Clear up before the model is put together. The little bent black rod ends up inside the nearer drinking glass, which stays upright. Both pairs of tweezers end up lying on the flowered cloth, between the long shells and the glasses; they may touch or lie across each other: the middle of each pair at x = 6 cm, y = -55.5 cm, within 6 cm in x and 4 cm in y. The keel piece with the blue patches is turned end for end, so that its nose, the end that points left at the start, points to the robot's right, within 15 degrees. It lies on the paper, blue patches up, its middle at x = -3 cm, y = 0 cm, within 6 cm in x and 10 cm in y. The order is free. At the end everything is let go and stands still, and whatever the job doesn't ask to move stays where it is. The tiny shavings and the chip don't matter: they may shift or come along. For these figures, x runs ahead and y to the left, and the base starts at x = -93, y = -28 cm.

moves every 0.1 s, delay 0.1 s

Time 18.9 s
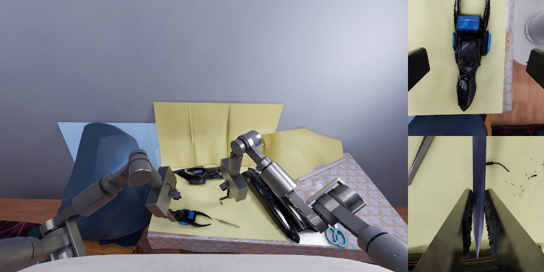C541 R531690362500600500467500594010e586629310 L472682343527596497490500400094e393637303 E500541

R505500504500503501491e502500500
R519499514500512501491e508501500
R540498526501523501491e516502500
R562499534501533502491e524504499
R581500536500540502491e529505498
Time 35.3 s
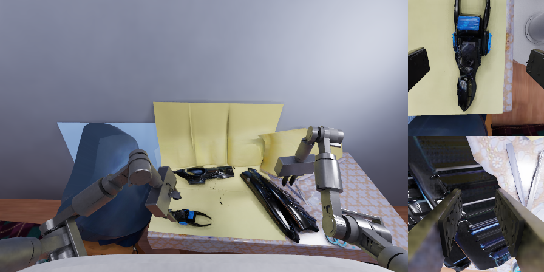C541 R595686376500600499599500511030e597633305 L471682343527596497490500400094e393637303 E500541

R425471481501500500500e456497494
R469488492e482499497
R494498498
hold
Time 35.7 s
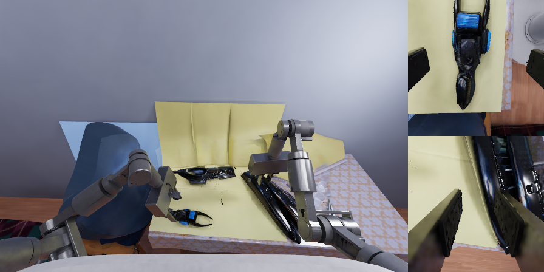C541 R569676371500600501599500512030e580632303 L471682343527596497490500400094e393637303 E500541

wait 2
R489506502500499500500e497500499
R459520503500498500500e488499498
R427536500501497500500e478499495
R409548492e472498493
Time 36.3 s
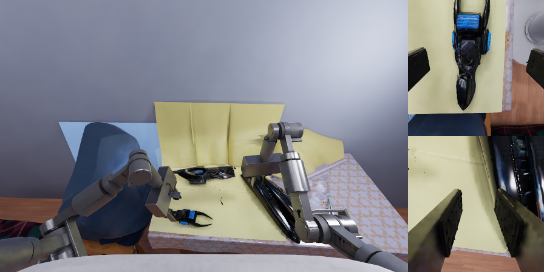C541 R562679371500600501599500512030e578632303 L471682343527596497490500400094e393637303 E500541

R411552482499500501500e471497492
R429546478499502501500e476496493
R458530484e486498496
R483511493e494498499
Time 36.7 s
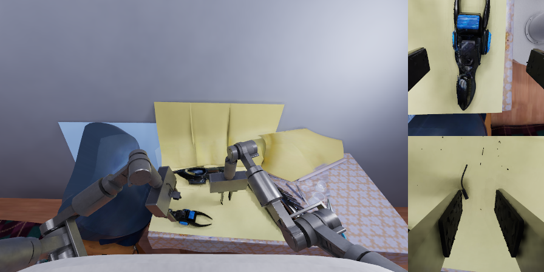C541 R525702364499600500599501511030e567632299 L471682343527596497490500400094e393637303 E500541

R497501499
hold
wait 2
R501504500
R501508501
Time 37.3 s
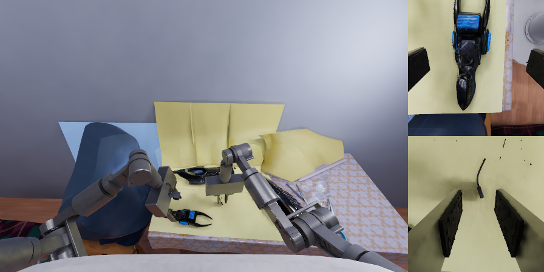C541 R522704363499600500599501512030e566631299 L471682343527596497490500400094e393637303 E500541

R501509501
R501509501
R501509501
R501509501500501500500
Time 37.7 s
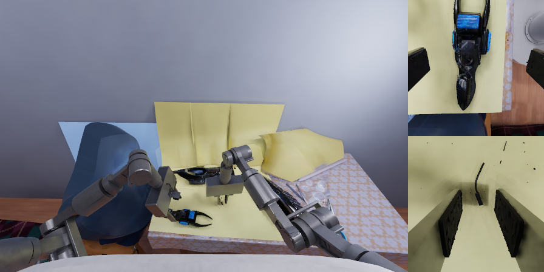C541 R522707364499600501599501511030e566632299 L471682343527596497490500400094e393637303 E500541

R500507501e505499505
R500505500e506499505
R500503500
R501502500
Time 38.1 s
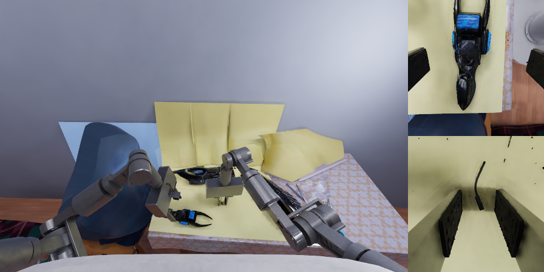C541 R522710364499600500599501510030e568632300 L471682343527596497490500400094e393637303 E500541

R500501501500500500495
R500501500500500500495
R500500500500500500495
R500500501500500500495
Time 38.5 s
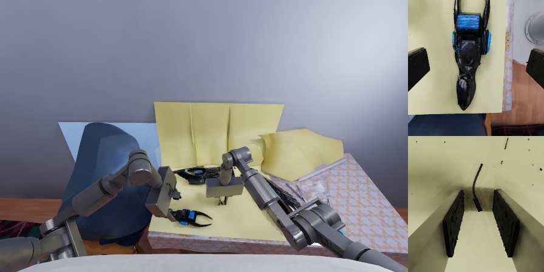C541 R523710364499600500600501510025e568631300 L472682343527596497490500400094e393637303 E500541

R500500501500500500495
R499500500500499500495
R500500500500500500495
R500500500500500500495
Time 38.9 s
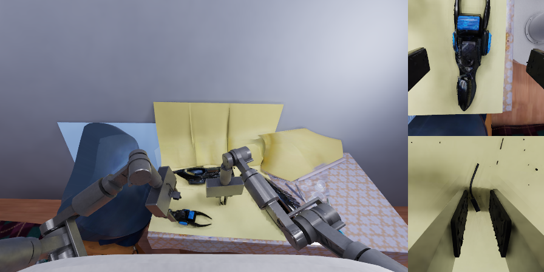C541 R523710364500600500600500510019e568631301 L471682343527596497490500400094e393637303 E500541

R499501500500500500495
R500500500500500500495
R500500500500500500495
R499501500500500500495
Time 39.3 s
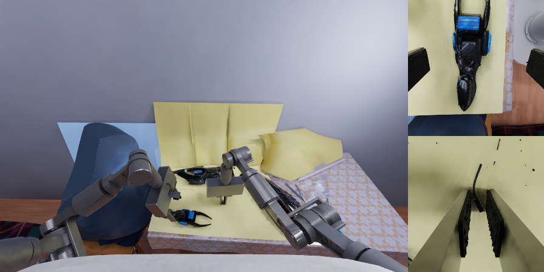C541 R523710365500600500600500510013e568631301 L471682343527596497490500400094e393637303 E500541

R499500500500500500495
R499500500500499500495
R499500499500499500495
R500498500500500501495
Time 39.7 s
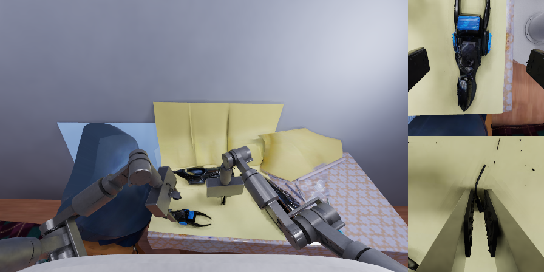C541 R523710365500600500600500510008e568631301 L471682343527596497490500400094e393637303 E500541

R500500500500500500495
R500494500500500500509
R500488500
R500487500
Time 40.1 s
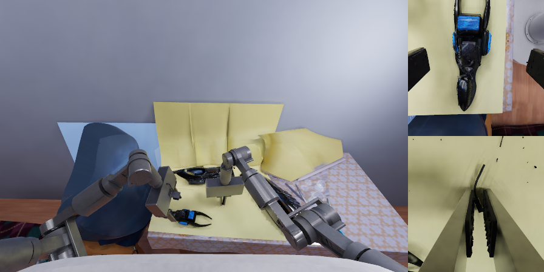C541 R523709364500600500599500510008e568631300 L471682343527596497490500400094e393637303 E500541

R500487500
R500486500
R500486500e506498506
R500492500e506498505
